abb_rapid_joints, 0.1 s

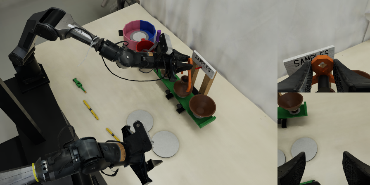R joints -5 37 -22 -4 32 7, 212 -335 216, 73 -13 -67, -18 -98 0, 56. L joints -49 129 -100 -65 -27 58, 490 -131 247, 89 -40 -22, -41 -91 0, 31. Camera 48 -518 870, 30 48 -82, 85 -52 1
T_ROB_R: MoveAbsJ [-4.9,36.8,-22.4,-3.9,31.9,6.8], vmax, fine, tool0;
T_ROB_R: g_MoveTo 55.8;
T_ROB_L: MoveAbsJ [-48.8,128.8,-100.0,-64.9,-27.0,58.3], vmax, fine, tool0;
T_ROB_L: g_MoveTo 31.3;

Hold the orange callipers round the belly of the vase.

T_ROB_R: g_MoveTo 56.4;
T_ROB_L: MoveAbsJ [-49.3,129.2,-99.6,-62.2,-28.3,55.2], vmax, fine, tool0;
T_ROB_L: g_MoveTo 0.0;
